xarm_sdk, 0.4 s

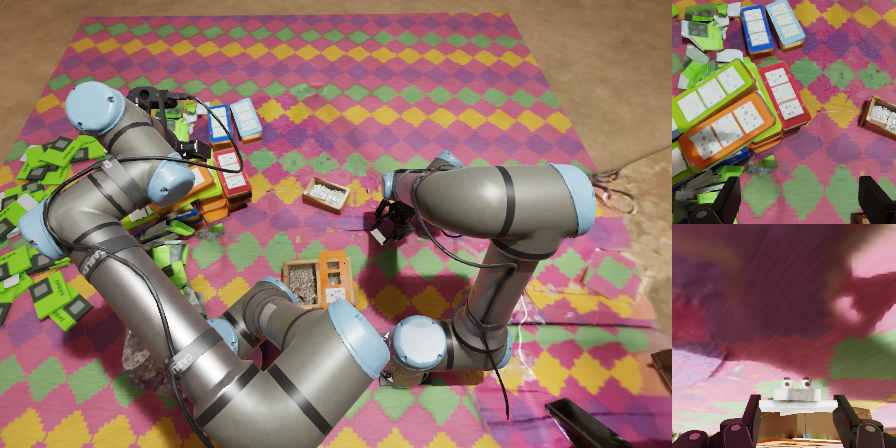R 366 -195 47, -41 60 -68, -83 -56 0, 56. L 373 286 421, 47 -3 -88, -1 -100 3, 87. Camera -173 -39 1059, 50 -2 -87, -2 -100 0
right.set_servo_cartesian([365.7, -194.6, 46.9, 179.8, 46.9, -56.0])
right.set_gripper_position(548)
left.set_servo_cartesian([373.2, 286.1, 421.4, 178.2, -28.2, 0.0])
left.set_gripper_position(847)

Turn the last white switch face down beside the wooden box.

right.set_servo_cartesian([430.4, -184.5, 74.5, 179.8, 15.2, -55.4])
right.set_gripper_position(162)
left.set_gripper_position(848)
